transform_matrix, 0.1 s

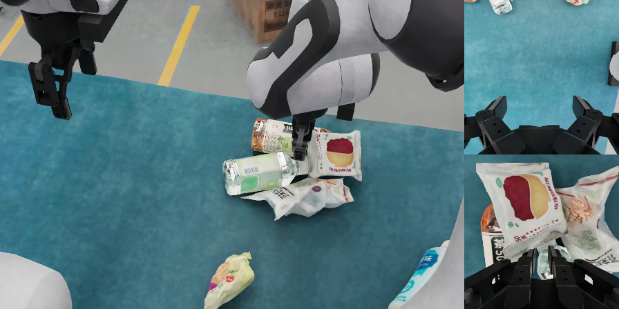R 503 -77 75, -1 -1 -100, -100 6 1, 18. L 334 242 320, 0 2 -100, -100 4 0, 85. Camera -179 -65 829, 65 11 -76, 17 -99 0
right matrix: -0.062 -0.998 -0.008 0.503 -0.998 0.062 -0.007 -0.077 0.008 0.008 -1.000 0.075; gripper: 0.018
left matrix: -0.039 -0.999 0.001 0.334 -0.999 0.039 0.018 0.242 -0.018 -0.001 -1.000 0.320; gripper: 0.085

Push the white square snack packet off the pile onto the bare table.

right matrix: -0.060 -0.998 -0.008 0.500 -0.998 0.060 -0.004 -0.100 0.004 0.008 -1.000 0.074
